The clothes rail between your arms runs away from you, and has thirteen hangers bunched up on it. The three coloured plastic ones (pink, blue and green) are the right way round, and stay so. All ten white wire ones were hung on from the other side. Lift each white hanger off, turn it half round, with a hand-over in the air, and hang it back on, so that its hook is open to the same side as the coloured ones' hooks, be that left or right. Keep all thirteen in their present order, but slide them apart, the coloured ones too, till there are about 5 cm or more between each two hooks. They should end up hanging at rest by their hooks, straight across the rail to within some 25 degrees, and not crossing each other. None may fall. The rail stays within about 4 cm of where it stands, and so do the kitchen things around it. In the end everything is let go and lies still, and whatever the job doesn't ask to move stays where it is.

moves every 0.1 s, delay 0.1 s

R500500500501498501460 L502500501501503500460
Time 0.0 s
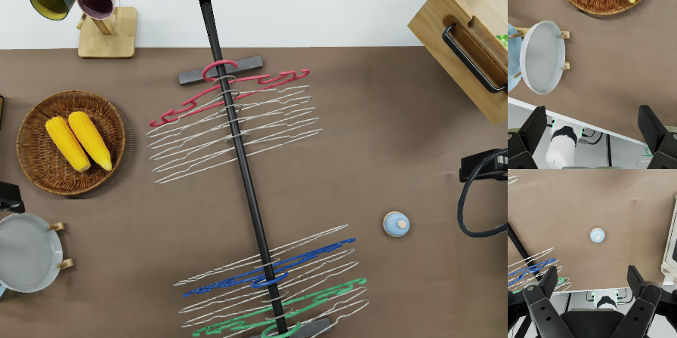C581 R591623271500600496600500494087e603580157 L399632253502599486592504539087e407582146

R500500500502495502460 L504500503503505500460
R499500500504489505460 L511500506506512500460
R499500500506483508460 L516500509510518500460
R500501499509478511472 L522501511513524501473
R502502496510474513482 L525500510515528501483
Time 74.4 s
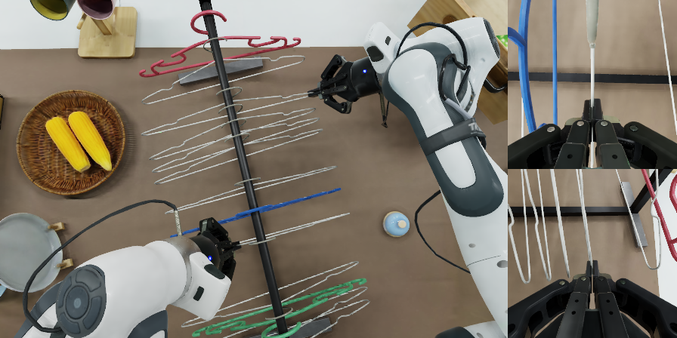C581 R534680327433574503488485598004e593616207 L494668242541590510526499403003e408581135

R501500502
R501501502
R500502502
R500502501
R500502501
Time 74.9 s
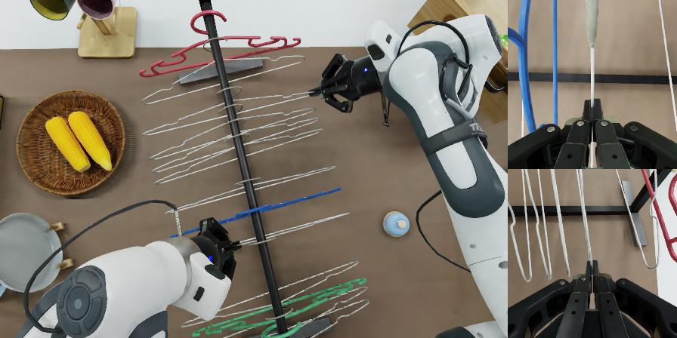C581 R535679327433574503488485598004e593616207 L494668242541590510526499403003e408581135

R500502501
hold
hold
hold
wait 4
R504496501 L499500499499500500514
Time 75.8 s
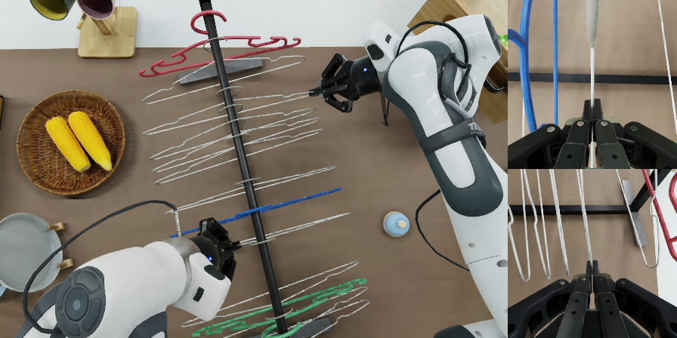C581 R535680328433575503488485598004e593617207 L494667242542590510526499403003e408581135

R509493502 L499500499499500500514
R516489504 L499500499499500500514
R521486506
R524478507501501496497 L496494499
R524472507503501493497 L493487498
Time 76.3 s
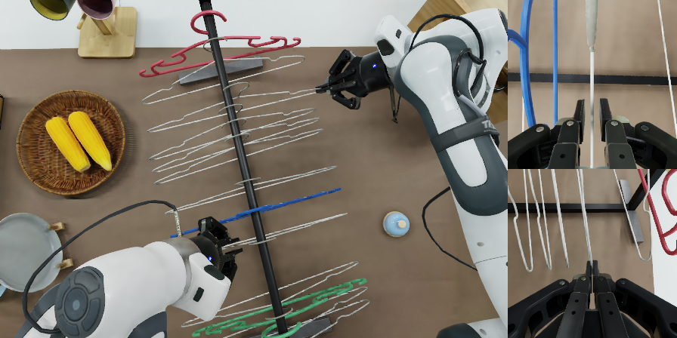C581 R540676329434575504488484598004e594616207 L494667242542590510526499404017e407582134

R526462506504502489497 L487475497
R528455504505503488497 L482465497
R543450500505505489497 L475453497
R556448497505506491497 L471446496500499501500
R567450490502507494497 L463437495501492502500
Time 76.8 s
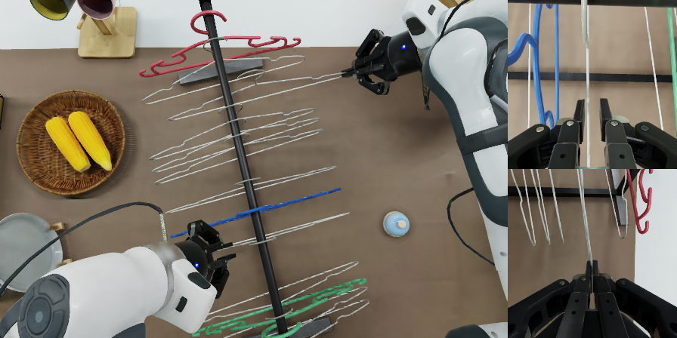C581 R552663333444582511489480597004e597614206 L490657240544589509525497403017e404582129

R574453484499508496497 L457431494501484502500
R575455477497510498497 L456433493500476502500
R572456473495511499497 L457438492500470502500
R563452465494512500497 L463447493500466502536
R555447460494512500497 L468455495500465502536
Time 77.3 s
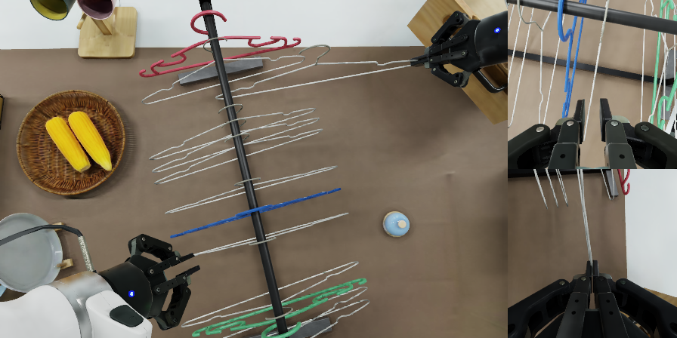C581 R584643328451586517501482598004e605604199 L475629236543588521549497413019e397585115

R537443450494516501497 L473461497500464502535
R521440442494519502497 L476464499500463501522
R496450431495523506497 L480466501500463501510
R476460422496527509497 L483466503500463501500
R459480418499529510497 L492467505500463501500
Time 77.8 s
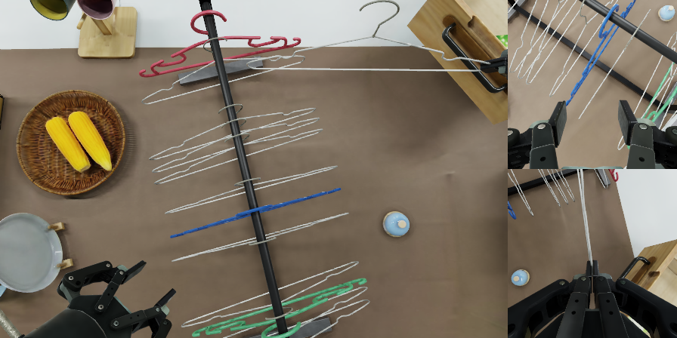C581 R595622315455586522523487596003e608594185 L468616233534587536578496437054e398588104

R448499412501530510497 L499467508500463501500
R440528405501528510497 L511469510500463501500
R436557400500526509497 L519470512500462501500
R431575400500525507497e509494365 L528471516500462500500
R427580397502524505497e507506371 L534472519500463500500
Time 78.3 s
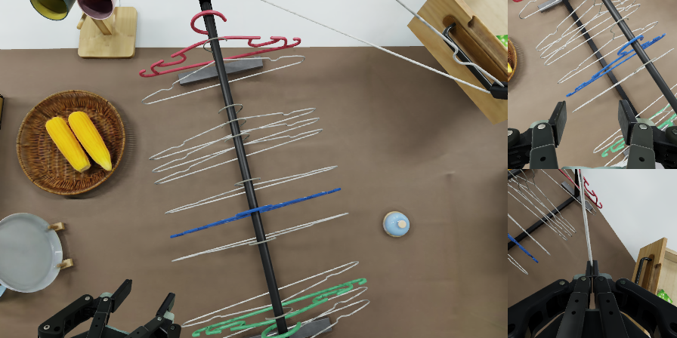C581 R579602295457578546556483581003e606580149 L471605231517587547597495476054e407589101

R428579395503523502497 L540472522500463499500
R435576396503522500497 L544471524501463498500
R447566404504522497497 L548470526501463498500
R457541417508523496497 L551469527501463497500
R460521426511523495497 L551469530501466495500
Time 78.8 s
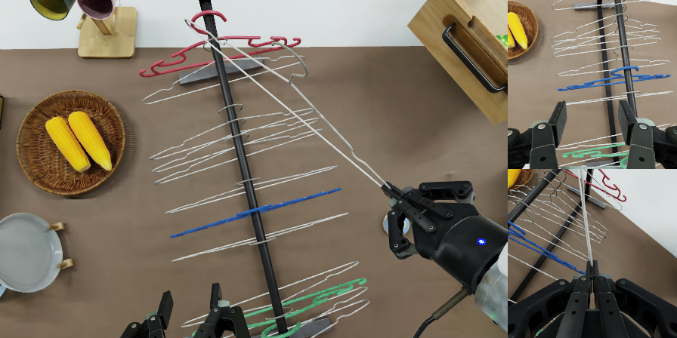C581 R548620263467575557575484564003e605583114 L487598233493586551598496520054e420585114

R460513431512522495497 L548470532501470494500
R478509454510517496497 L534474532500478491500
R478509458510516496497 L521488538498484488500
R475510458509517496497 L509503542496489488500
R468512456508518496497 L502517539497493491500
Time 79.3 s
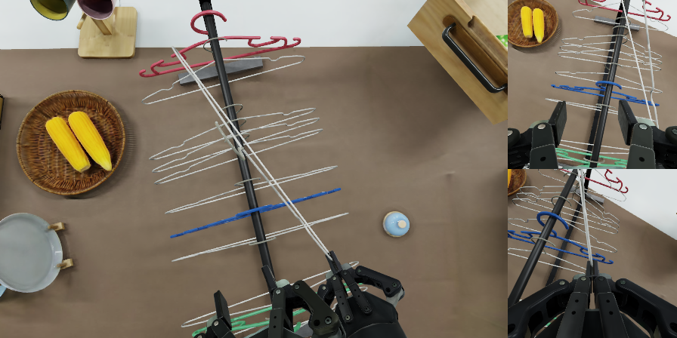C581 R529623240483571569586477545003e596594092 L500592238478583550589496546054e425584143

R466511456508517495497 L500524531499495494500
R477506467508514495497 L499521525501496495500
R487502479507511496497 L497520520502496496500
R499499492505508497497e487516489 L495518518503496497500
R505498501503505498497e492508496 L493516518504496497500
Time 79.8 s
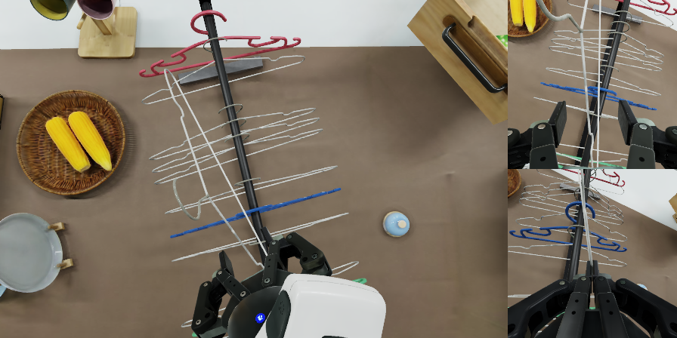C581 R515627224496566575591472530003e589605081 L500601247480587545587495549054e424585150

R507499505502503498497 L492514518504496498500
R507500506501502498497 L491513517504497498500
R506500505501502498497 L493508515504497498500
R505500504501502498497 L494503512504497498500
R504500503 L495498510504498498500
